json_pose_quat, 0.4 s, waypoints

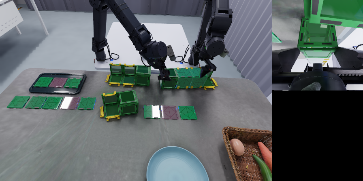R 203 106 78, -8 66 -75, -99 -12 0, 81. L 185 266 99, -1 0 -100, -99 -13 1, 86. Camera 787 -32 560, -69 -3 -73, -5 100 1
{"right": {"position": [0.203, 0.106, 0.078], "rotation": [0.236, -0.700, 0.620, 0.266], "gripper": 0.081}, "left": {"position": [0.185, 0.266, 0.099], "rotation": [0.005, 0.751, -0.660, -0.002], "gripper": 0.086}}

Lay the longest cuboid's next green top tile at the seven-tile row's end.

{"right": {"gripper": 0.050}, "left": {"position": [0.186, 0.264, 0.095], "rotation": [0.006, 0.749, -0.663, 0.004], "gripper": 0.088}}
